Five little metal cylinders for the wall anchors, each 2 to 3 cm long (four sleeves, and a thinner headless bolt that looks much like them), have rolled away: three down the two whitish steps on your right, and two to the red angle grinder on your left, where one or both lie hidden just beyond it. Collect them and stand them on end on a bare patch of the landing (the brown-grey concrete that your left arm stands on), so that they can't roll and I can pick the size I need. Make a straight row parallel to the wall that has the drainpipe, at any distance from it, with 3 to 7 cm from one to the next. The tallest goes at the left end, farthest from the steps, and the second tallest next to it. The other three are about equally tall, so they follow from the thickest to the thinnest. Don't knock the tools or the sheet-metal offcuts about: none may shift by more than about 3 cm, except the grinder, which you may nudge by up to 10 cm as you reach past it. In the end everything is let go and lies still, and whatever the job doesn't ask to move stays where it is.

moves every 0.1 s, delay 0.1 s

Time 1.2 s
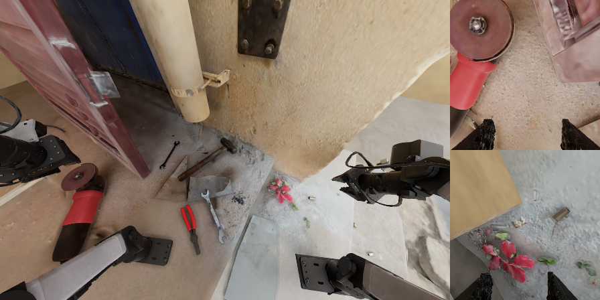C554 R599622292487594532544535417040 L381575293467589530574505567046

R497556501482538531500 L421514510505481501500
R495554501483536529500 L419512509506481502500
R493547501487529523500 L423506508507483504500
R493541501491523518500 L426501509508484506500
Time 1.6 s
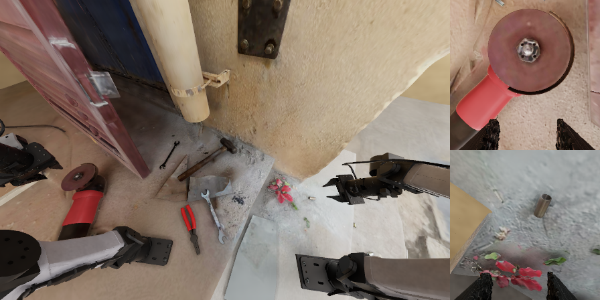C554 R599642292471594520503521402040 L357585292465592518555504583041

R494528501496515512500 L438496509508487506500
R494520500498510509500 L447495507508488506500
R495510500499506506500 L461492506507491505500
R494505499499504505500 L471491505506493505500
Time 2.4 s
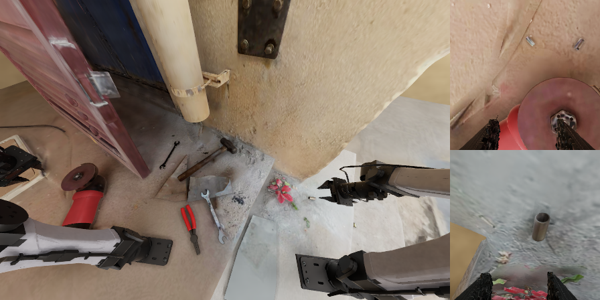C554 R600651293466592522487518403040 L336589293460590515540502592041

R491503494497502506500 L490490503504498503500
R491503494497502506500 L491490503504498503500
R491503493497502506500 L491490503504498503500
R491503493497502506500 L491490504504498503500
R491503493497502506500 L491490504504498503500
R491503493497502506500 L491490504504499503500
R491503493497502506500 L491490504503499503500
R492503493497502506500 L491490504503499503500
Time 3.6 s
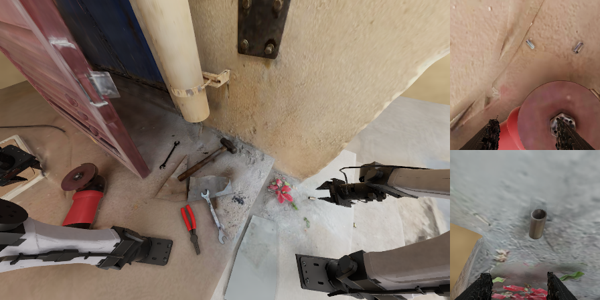C554 R598652293463590522484517403040 L335588294459590516539502592041

R497500496 L494493502503499502500
R497499496 L494493502503499502500
R497499496 L494493502503499502500
R497499496 L494493502503499502500
R497499496 L494493502503499502500
R497499496 L495494502502499502500
R497499496 L496496503
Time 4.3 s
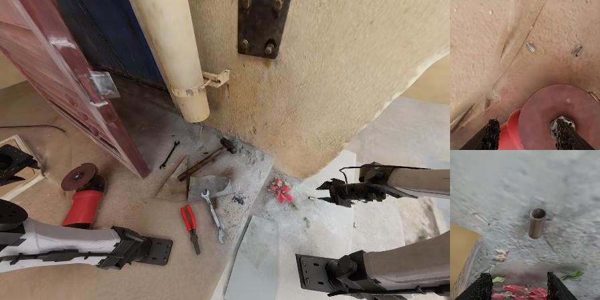C554 R598652293463590522484517403040 L334587294458589517539501592041

R497499496 L496496502
R498500497 L497496502
R499500498 L497496502
L497496502
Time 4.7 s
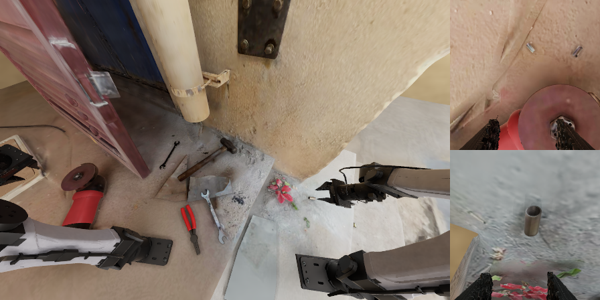C554 R598652292462590520484515402040 L334587294458589517539501592041

L497496502
L497496502
L493501504502496500500
L489507506501494498500
L478522511502485494500
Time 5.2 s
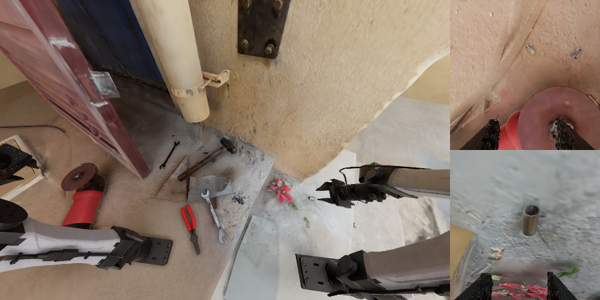C554 R598652292462590520484515402040 L333587294458589517537500593041

L470535515502477490500
L463551519502469487500
L460561518501464486500
L464561515501461486500
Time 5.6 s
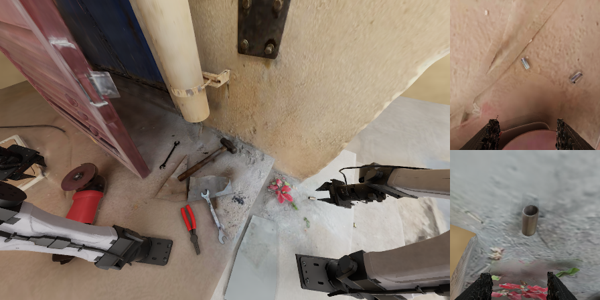C554 R598652291462590520484515402040 L322599301464593512517494598041

L469557512501459485500
L484549504500467488500
L496544496498475490500
L507533489496485492500
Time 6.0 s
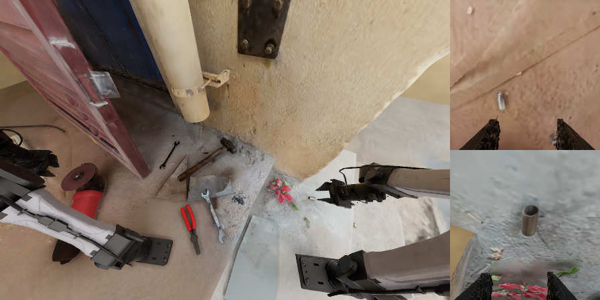C554 R598652291461590520484515402040 L308617309472596506482488598041

L508526488495491494500
L508520488495495495500
L508518488494497496500
L507516489495498496500
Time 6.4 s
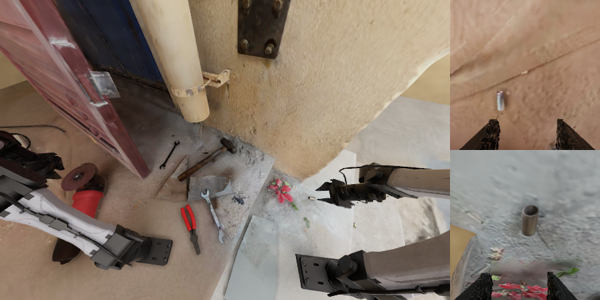C554 R598652291461590520484515402040 L309621308474597504473488596041

L506514490495498497500
L506513490495498497500
L506513489495499497500
L506513489494499497500
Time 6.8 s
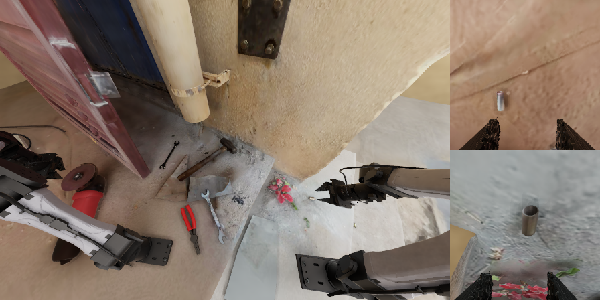C554 R598652291461590520484515402040 L309621308474597504472488595041

L506513489494499497500
L506512489494499497500
L506512489494499497500
L506512490494499497500
L506512489494499497500
L506512489494499497500
L506512489494499497500
L506512489494499497500
L506512489494499497500
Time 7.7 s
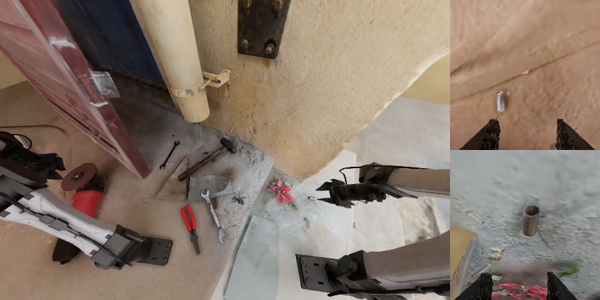C554 R598652292462590520484515402040 L309622308475597504472489595041

L506511490495499497500
L505509492496499497500
L504506495497500498500
L504504496
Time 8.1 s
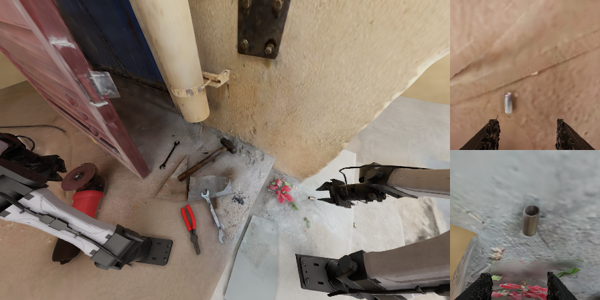C554 R598652292462590520484515402040 L310624307475597501471492595041

L504504496
L504504496
L503503497
L503502497
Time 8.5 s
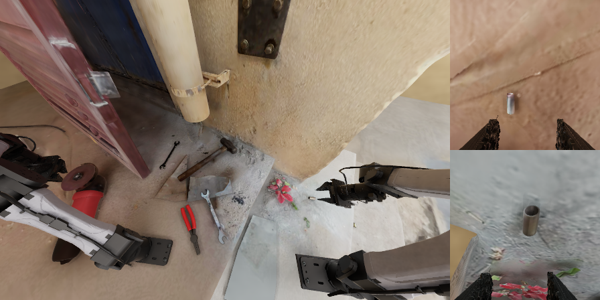C554 R598652292462590520484515402040 L310624306476597500471492595041

L503501498
R499514500495500503500 L507513494497500495500
R499525499492500505500 L510522491496500493500
R498532498490500507500 L512528489495499491500
R498521497493500504500 L510523490495499493500
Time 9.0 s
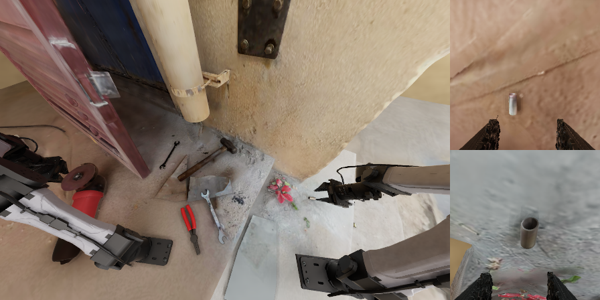C554 R598657292458590515483509402040 L311627306478598499471495596041

R499515499496500503500 L507520493496500494500
R500512500497500502500 L505517495497500495500
R499511500497500502500 L504513496498500496500
R498511498497500502500 L504513496498500496500
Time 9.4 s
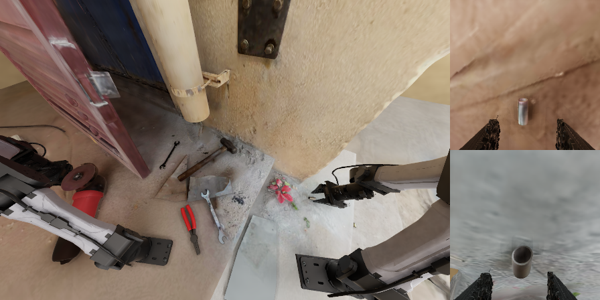C554 R598663292455589510483503401040 L312633304483598496470499595041

R499509499497500502500 L503511497498500497500
R499509499 L503512497498500497500
R498508498 L503513497498500496500
R497506497498500501500 L503511498498500497500
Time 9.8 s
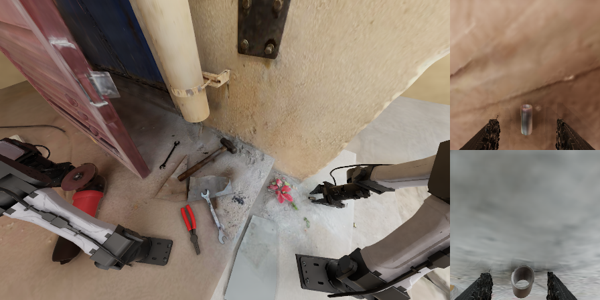C554 R598666292453588508483500401040 L313636304485599494470501595041

R498507498498500501500 L502509498498500497500
R498510498497500501500 L500508499
R499511497497500501500 L500510499
R499511495497500500500 L501509499
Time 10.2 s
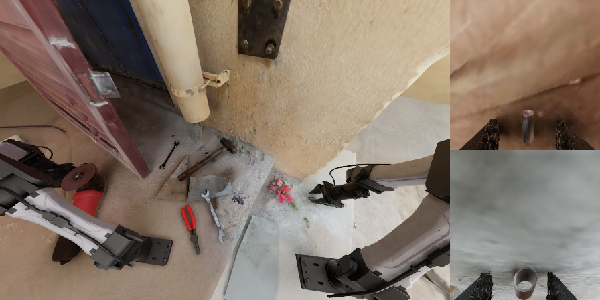C554 R597666293451587508483499402040 L313638304486599494470502595041

R499511494497499499500 L501509498
R499511494497499498500 L502509498498500497500
R499511494497499498500 L502510498498500497500
R500511494497499498500 L502510498498500497500
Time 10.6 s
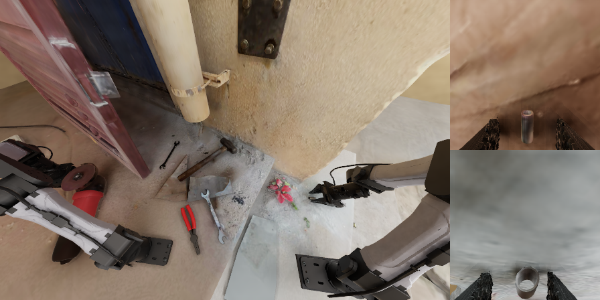C554 R597666293450586508482499402040 L313638304486599494470502595041

R500511494497499498500 L502509498
R500511494497499498500 L502509498499500497500
R500511494497499498500 L502509498499500497500
R500511494497499498500 L503509497498500497500
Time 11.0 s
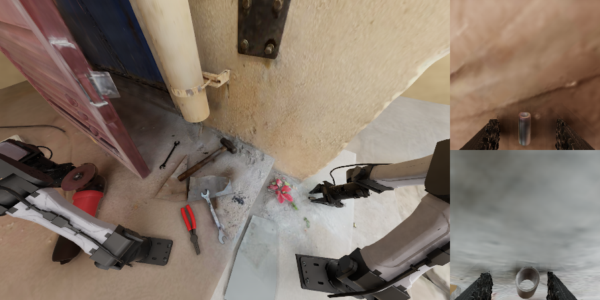C554 R597666293450586508482499402040 L312638304486599494470502595041

R499511494497499498500 L503509497498500497500
R499507494497499498500 L503509497498500497500
R499503494497499497500 L503509497498500497500
R500503493497499498469 L503509498499500497466
R500503493497499498469 L503509497498500497466
R500503493497499498485 L505509496498500497484
R499503494497499498500 L505509495498500496500
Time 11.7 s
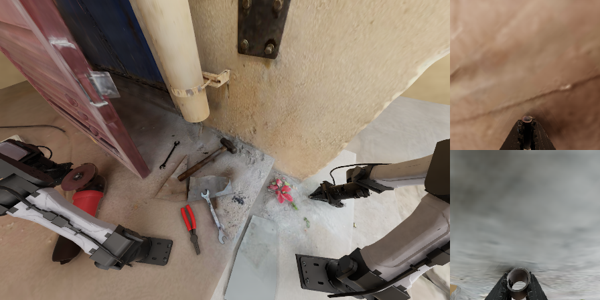C554 R597666293450586508482499402013 L312638305485599495470501595007

R499503494497499498500 L506509495498500496500
R499503494497499498500 L506509495498500496500
R499497494498499497500 L505503495498500496500
R499490494498498497500 L505498495498500496500
R493472493504497493500 L503493491504495492500
R487455492509496489500 L501489487509490488500
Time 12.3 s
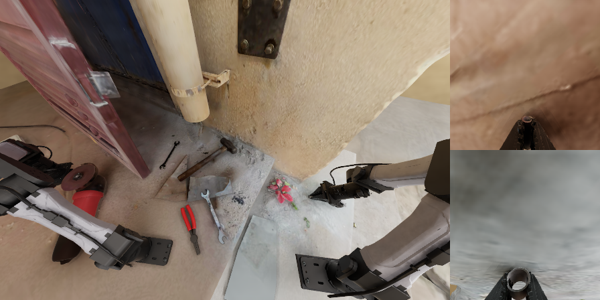C554 R597666292450586508482499402013 L311638305485599495470501595007

R474446491519491481500 L504487484515481483500
R466449495527487474500 L510485486519474479500
R456460500530483470500 L521485492521470475500
R454467510533481468500 L528485499522468472500
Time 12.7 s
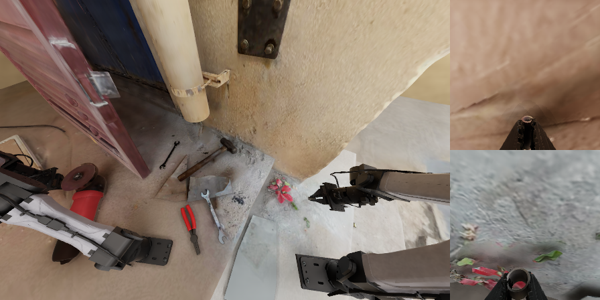C554 R586650286462591518496517402013 L308636298495600505451494587007

R454466527530481469506 L529486503520470472500
R453461538527482471500 L526485505519472473500
R452455548525486473500 L522487506516477477500
R451450553525489474500 L520488507514480479500
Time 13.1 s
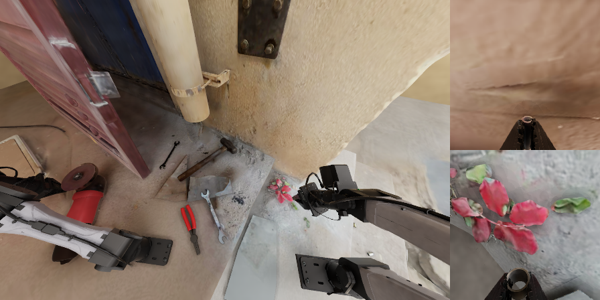C554 R564641287478593529535535413013 L311635295511597523426493567007

R449446561528491476500 L518492508511486484500
R448450560527493476500 L516496508509491487500
R448461559526494476500 L515496508507495490500
R447464560527493476500 L514496506505497491500
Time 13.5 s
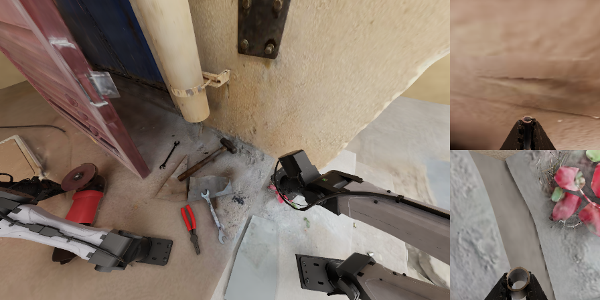C554 R543629302490588546562541433013 L312634296517593533417495556007

R445465563529492477500 L513497505504498492500
R441463566530490477500 L513496504504499493500
R436461567531488477500 L512495504504499494500
R432459566532487477500 L512494504504500494500
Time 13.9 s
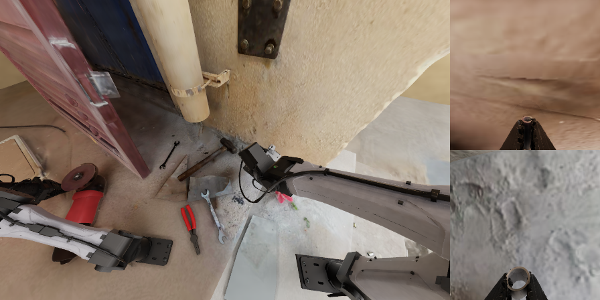C554 R523625317503580560579534450013 L313635296518592534416497555007

R436462559530488477500 L512494503504500494500
R440466551528489477500 L511493503504500494500
R454478540524492480500 L511493503503500494500
R464487531521495483500 L511493503503500494500
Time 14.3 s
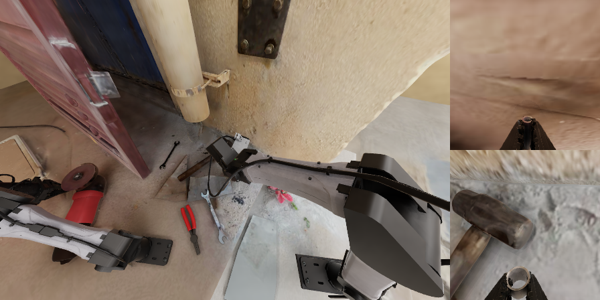C554 R502621332507566575593523471013 L313635296518592534416497554007

R479492522517498489500 L511493503503500494500
R487492517515500495500 L511491503503500495500
R498491508510501496500 L511490504504500495500
R504492502506502494500 L509491503503500496500
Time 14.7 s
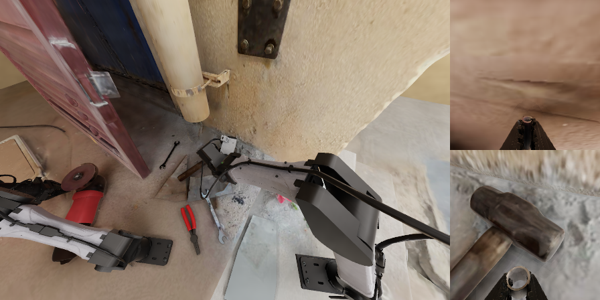C554 R496625336511560579597510479013 L314636296520592534416498554007

R504493501505502495500 L509491503503500496500
R503492501505502496500 L509492502503500496500
R501492502505502497500 L509492502503500496500
R500491502506502498500 L509492502502500496500
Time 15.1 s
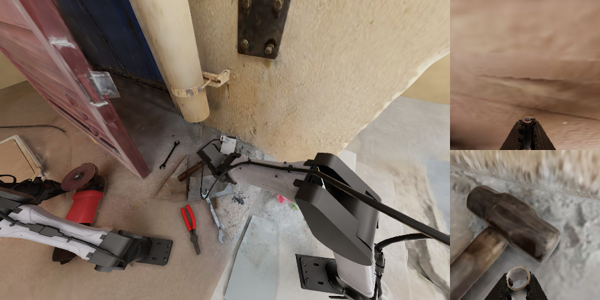C554 R497625336513560579597507479013 L314636297520592535416498554007

R500490503506502499500 L509492502502500496500
R499490504506502499500 L509492502502500496500
R499490503506502499500 L508492502502500496500
R499490504507502499500 L508492502502500496500
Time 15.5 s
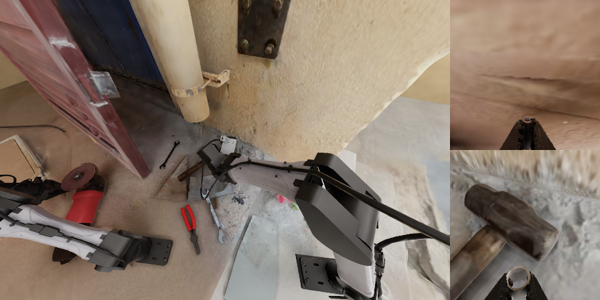C554 R498626335513560579598506479013 L314635297520592535416498554007

R499489504507502499500 L508492502502500497500
R499489504507502499500 L508492502502500497500
R499489504507502499500 L508493502502500497500
R498489504507502500500 L508493502502500497500
R499489504507502500500 L508493502502500497500
R499489504507502500500 L508493502502500497500
R499490504507502500500 L508493502502500497500
R499489504507502500500 L508493501502500497500
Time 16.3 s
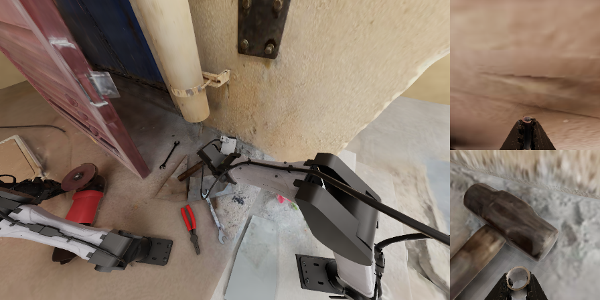C554 R498626335513560579598506479013 L314635297520591535416498554007

R499489504507502500500 L507494501501500497500
R498489504507502500500 L505494500
R498489504507502500500 L503494500
R498489504507502500500 L502494500
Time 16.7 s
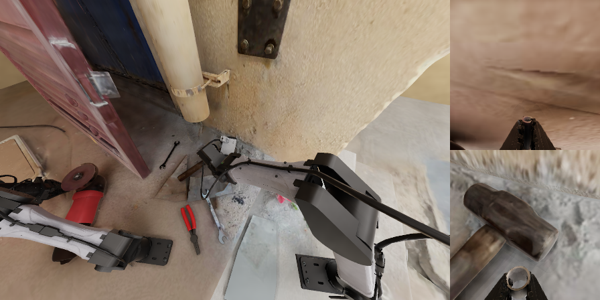C554 R498626335513560579598506479013 L315635297523591536416500554007

R499489504507502500500 L501494501
R498489504507502500500 L501494501
R498490504506502500500 L501494501
R497491504506502500500 L501494501
